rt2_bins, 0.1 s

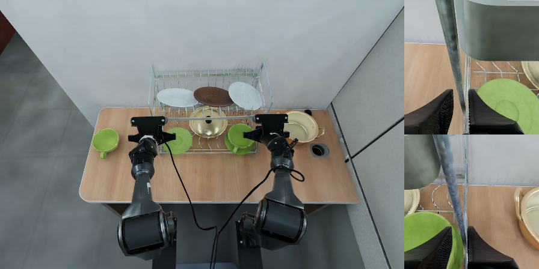R 350 -200 156, 75 4 -66, 4 -100 -2, 18. L 332 201 156, 75 2 -67, 5 -100 2, 18. Camera -141 29 936, 51 -1 -86, 1 -100 1

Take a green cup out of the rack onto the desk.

0 125 128 131 129 129 127 166 124 128 131 128 128 128 166
